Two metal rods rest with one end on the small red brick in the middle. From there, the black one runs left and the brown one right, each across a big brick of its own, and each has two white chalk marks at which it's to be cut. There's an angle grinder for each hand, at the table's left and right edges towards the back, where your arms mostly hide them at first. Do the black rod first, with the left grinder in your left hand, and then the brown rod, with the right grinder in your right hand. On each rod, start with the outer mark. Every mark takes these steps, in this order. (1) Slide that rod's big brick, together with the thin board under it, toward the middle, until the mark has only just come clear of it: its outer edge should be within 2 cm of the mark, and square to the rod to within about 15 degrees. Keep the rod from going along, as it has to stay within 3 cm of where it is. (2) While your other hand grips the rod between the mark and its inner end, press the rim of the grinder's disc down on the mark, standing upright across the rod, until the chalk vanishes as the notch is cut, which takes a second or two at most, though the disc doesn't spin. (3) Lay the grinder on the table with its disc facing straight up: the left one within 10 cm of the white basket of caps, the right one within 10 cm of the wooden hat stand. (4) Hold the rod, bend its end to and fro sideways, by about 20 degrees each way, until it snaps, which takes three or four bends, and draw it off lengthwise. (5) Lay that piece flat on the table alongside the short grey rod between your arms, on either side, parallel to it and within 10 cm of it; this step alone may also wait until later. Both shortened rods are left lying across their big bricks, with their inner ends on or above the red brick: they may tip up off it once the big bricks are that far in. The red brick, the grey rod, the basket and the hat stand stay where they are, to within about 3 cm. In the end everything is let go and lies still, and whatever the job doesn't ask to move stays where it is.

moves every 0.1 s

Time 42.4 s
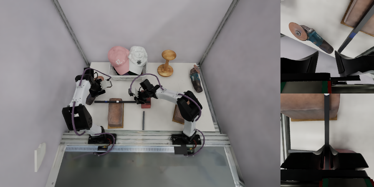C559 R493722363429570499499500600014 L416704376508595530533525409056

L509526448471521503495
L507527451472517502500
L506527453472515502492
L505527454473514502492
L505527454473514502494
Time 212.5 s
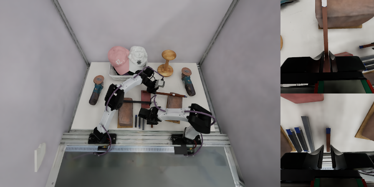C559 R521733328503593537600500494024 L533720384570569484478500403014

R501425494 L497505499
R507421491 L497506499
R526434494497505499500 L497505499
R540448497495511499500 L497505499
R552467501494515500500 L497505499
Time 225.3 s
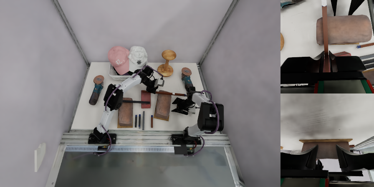C559 R567729357470595507477499403065 L532717383571568483478499402014

R510417499497499482500 L500508501
R513434496496495482500 L500508501
R515455493493491482500 L500508501
R516475496494485482500 L500508501
R517485501495479483500 L500508501
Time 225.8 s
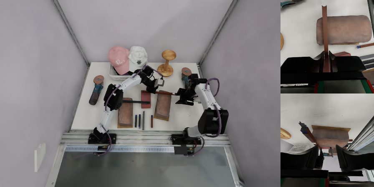C559 R571707361487599507485505401065 L532717383571568484479498402014

R517489508498474484500 L500508501
R518489514501472484500 L500508501
R518489517503470484500 L500508501
R518489519504470484500 L500508501
R518488520504469484505 L500508501
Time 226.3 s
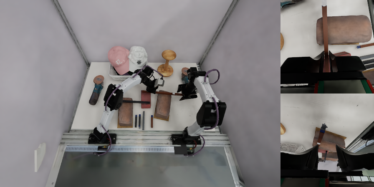C559 R577704368501600506515506401066 L532717383571568484479498402014

R519488521504469484505 L500508501
R519487523504469484505 L500508501
R519488523504469483500 L500508501
R518487524504470483500 L500508501
R518487525504470483500 L500508501
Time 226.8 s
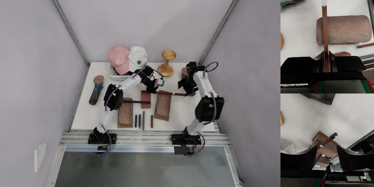C559 R582702375513598512547505412071 L532717383571568484479498402014

R519487527505470483500 L500508501
R519488527505469483500 L500508501
R519490529506469483500 L500508501
R518490532507469484500 L500508501
R518491535508469484500 L500508501
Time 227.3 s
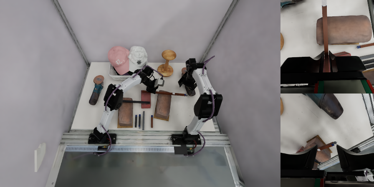C559 R588701382521596519573497432071 L532717383571568484479498402014

R519491537509469484500 L500508501
R520493541510470483506 L500508501
R522495544510470483506 L500508501
R523499546510471483507 L500508501
R525503546510471483500 L500508501
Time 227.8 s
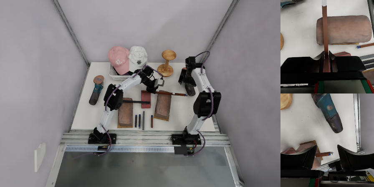C559 R592702392525591533591489461078 L532717383571568484479498402014

R525507545510471483505 L500508501
R527509544509471483500 L500508501
R526509544509473484500 L500508501
R523506542510476485500 L500508501
R518503538510479488500 L500508501
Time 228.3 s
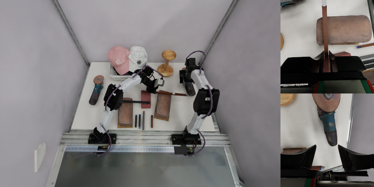C559 R600709402526586544596475490082 L532717383571568484479498402014

R512498531509484491500 L500508501
R510496529509487493505 L500508501
R509496526508489494505 L500508501
R509498523507490495500 L500508501
R509499521507491495500 L500508501
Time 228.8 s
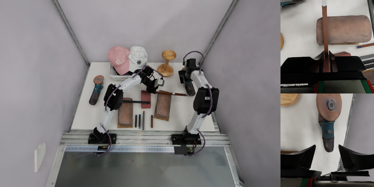C559 R602711407525583550595469503086 L532717383571568484479498402014

R509498520507491496500 L500508501
R508498520507492496500 L500508501
R508497521507492496500 L500508501
R507496519506494497500 L500508501
R505495516506496497500 L500508501
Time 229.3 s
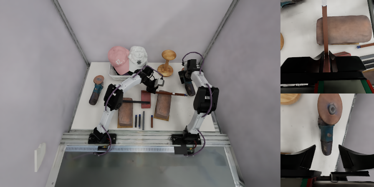C559 R604713410524581553593466511086 L532717383571568484479498402014

R504494514506497498500 L500508501
R504492513506498499500 L500508501
R504492512506499499500 L500508501
R504493511506499499500 L500508501
R503493510505500499500 L500508501
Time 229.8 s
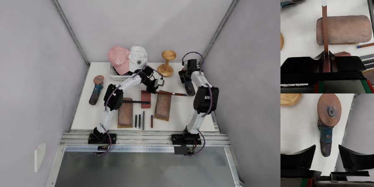C559 R604713412523580556593465512086 L532717383571568484479498402014

R502495508504500499500 L500508501
R501496504 L500508501
R500498502 L500508501
L500508501
L500508501
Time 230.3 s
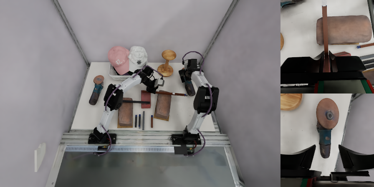C559 R605712413524578558593464511086 L532717383571568484479498402014

L500508501
L500508501
R501515499 L500508501
R501530499 L500508501
R501532498 L500508501
R505535504 L500508501
R508532512 L500508501
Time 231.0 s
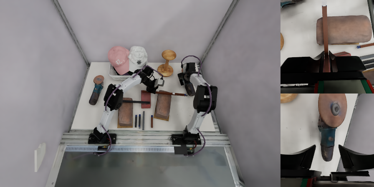C559 R605721413524579556593464511086 L532717383571568484479498402014

R511531519 L500508501
R512534519 L500508501
R509528515 L500508501
R506518513 L500508501
R503506511503499501460 L500508501
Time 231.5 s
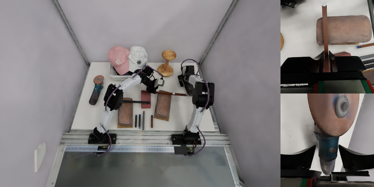C559 R609733417525580555593464511081 L532717383571568484479498402014

R501499509503499501460 L500508501
R501497507502499501460 L500508501
R501497506502499501460 L500508501
R501497506502499501460 L500508501
R501497506502499501460 L500508501
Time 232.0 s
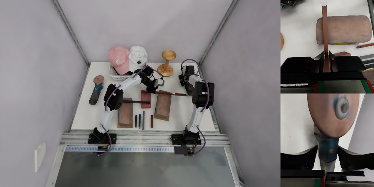C559 R609733417524579556593464511070 L532717383571568484479498402014

R505476518509500498490 L500508501
R508455530517501496490 L500508501
R510433539524501494490 L500508501
R510434539524501494490 L500508501
R509435538523501494490 L500508501
R509435538523501494490 L500508501
R509436538523501494490 L500508501
R509436538523501494490 L500508501
R509435538523501494490 L500508501
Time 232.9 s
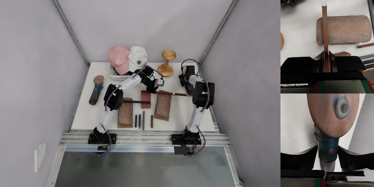C559 R609733417523580556593465511070 L532717383571568484479498402014

R509436538523501494490 L500508501
R509438537523502494490 L500508501
R511422541529502492490 L500508501
R510432534526503493490 L500508501
R510421529525503496490 L500508501
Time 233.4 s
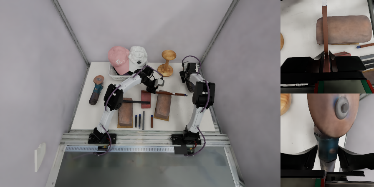C559 R610725424525573564592461508070 L532717383571568484479498402014

R508428523522503497490 L500508501
R507415522523503500490 L500508501
R506424518521503500490 L500508501
R504424508515503508490 L500508501
R501425499510503515490 L500508501
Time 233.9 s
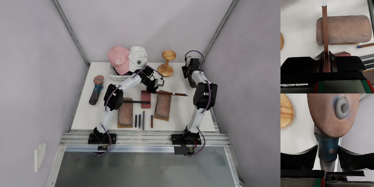C559 R613712428526568568593462502070 L532717383571568484479498402014

R497433487504503522490 L500508501
R494441479501502526490 L500508501
R490455474499502528490 L500508501
R484469472497501529490 L500508501
R480480470495500530490 L500508501
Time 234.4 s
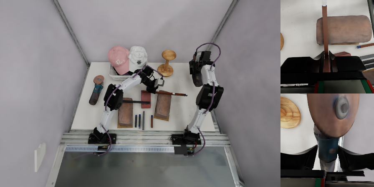C559 R616700421513577562599485497070 L532717383571568484479498402014

R476485470494500532490 L500508501
R474487469493500533490 L500508501
R473488470493501533490 L500508501
R474490480496500527490 L500508501
R473495480495499527490 L500508501
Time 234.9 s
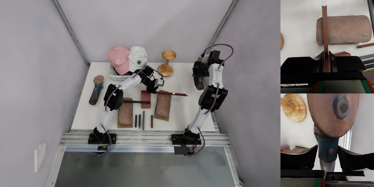C559 R616697410498584554599508491070 L532717383571568484479498402014

R471499480494499527490 L500508501
R469499480494498529490 L500508501
R470501485495498526490 L500508501
R471502486495499525490 L500508501
R470504487495499524490 L500508501
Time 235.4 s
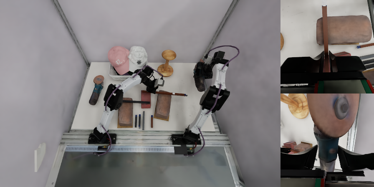C559 R616695405489586551597519488070 L532717383571568484479498402014

R469504487495498525490 L500508501
R468504486494498526490 L500508501
R468504486494499527490 L500508501
R468504486494499527490 L500508501
R468506489494499526490 L500508501
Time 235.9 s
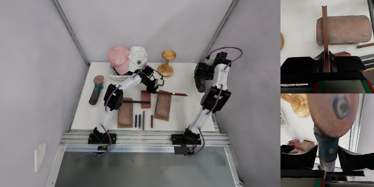C559 R616695402484586549596526486070 L532717383571568484479498402014

R467506491494498524490 L500508501
R467506493495497523490 L500508501
R467507495496497522490 L500508501
R467509495496497522490 L500508501
R468510495495497522490 L500508501
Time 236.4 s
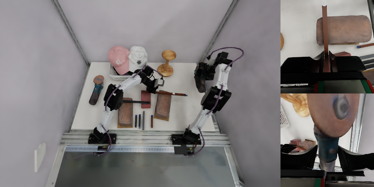C559 R615694401482586548595529485070 L532717383571568484479498402014

R469510495495497521490 L500508501
R472508495496497519490 L500508501
R476502497499497515490 L500508501
R479495498502497512490 L500508501
R482493499503497510490 L500508501
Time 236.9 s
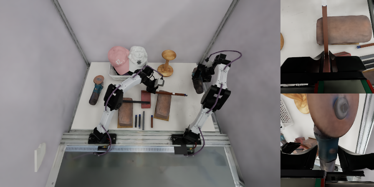C559 R611698400473586543591538482070 L532717383571568484479498402014

R485493499503497508490 L500508501
R488493499503497506490 L500508501
R491492500503498504490 L500508501
R493493500502498503490 L500508501
R496493500 L500508501
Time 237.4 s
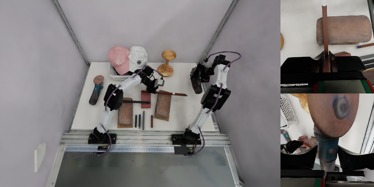C559 R609698400466583544588544484070 L532717383571568484479498402014

R498493499 L500508501
R499494499 L500508501
R500494499 L500508501
R500495499 L500508501
R500495500 L500507501
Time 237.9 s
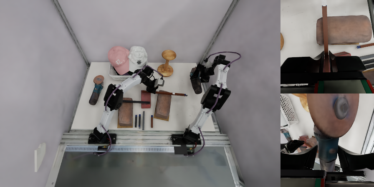C559 R608698400465583543588545484070 L532717383571568484479498402014

R500494501 L500508501
R501495501 L500508501
R501494501 L500508501
R501495501 L500508501
R501495501 L500508501
R501496501 L500508501
R501497501 L500508501
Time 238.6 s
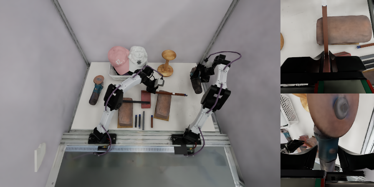C559 R608697400465583544588545485070 L532717383571568484479498402014

R500497501 L500508501
L500508501
L500508501
L500508501
L500508501
L500508501
R488499491499501504490 L500508501
R476496483499502508490 L500508501
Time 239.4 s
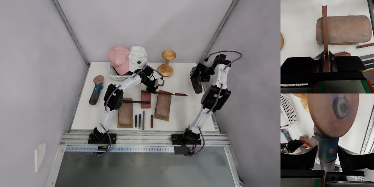C559 R608696400466583545588544485070 L532717383571568484479498402014

R465494475498503512490 L500508501
R467496477497503512490 L500508501
R463498480496503514490 L500508501
R460502483496503516490 L500508501
R455507479494503518490 L500508501
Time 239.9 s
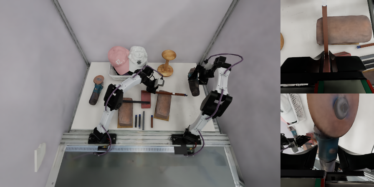C559 R598690390460579547583553483070 L532717383571568484479498402014

R463509483494502516490 L500508501
R462505484495502516490 L500508501
R461502485496503517490 L500508501
R456502480495504519490 L500508501
R462504484494502517490 L499508501
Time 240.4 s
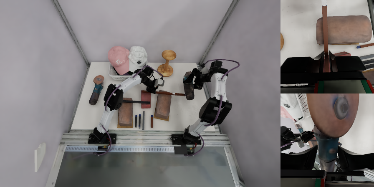C559 R586687381453575546576561478070 L532717383571568484479498402014

R460503485494502518490 L500508501
R460503486495502519490 L500508501
R457506482494503521490 L500508501
R453507477493502521490 L500508500
R451505478494502521490 L500508501
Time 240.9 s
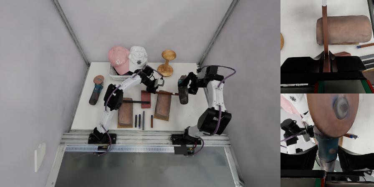C559 R573685371446570547567570475070 L532717383571568484479498402014

R462505489496501518490 L500508501
R468507493496501516490 L500508501
R472510497497501514490 L499508501
R472516496497501512490 L500508501
R468518492497500512490 L500508501
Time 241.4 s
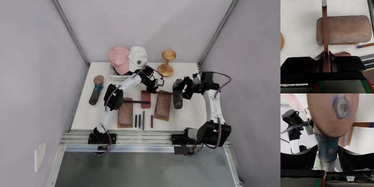C559 R562684363440564549560576474070 L532717383571568483479498402014

R475514498497500511490 L500508501
R478513502498500510490 L500508501
R482512507498501509490 L500508501
R482514508499501508490 L500508501
R485514508498500507490 L500508501
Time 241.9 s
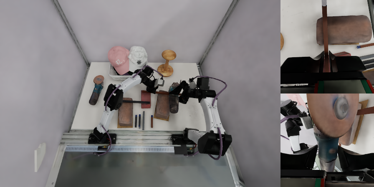C559 R555685356437561549556579474070 L532717383571568484479498402014

R487513509498500506490 L500508501
R489513513499501506490 L500508501
R489514514499501505490 L500508501
R489515513499501505490 L500508501
R489514513499501504490 L500508501
